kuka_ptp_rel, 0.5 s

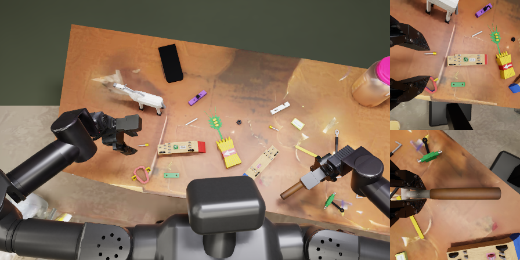R joints -105 -103 133 -124 27 -3 64, 251 -428 88, 3 -6 -100, 85 52 -1, 18. L joints -95 84 -106 -128 27 36 -56, 352 270 180, 2 -34 -94, -100 -3 -1, 54. Camera 13 58 1315, 32 -1 -95, -1 -100 1

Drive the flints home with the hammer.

R: PTP_REL {A1 21.98, A2 8.82, A3 -19.40, A4 -6.20, A5 6.90, A6 4.37, A7 -7.24}
R: GRIP(0.0)
L: GRIP(54.6)
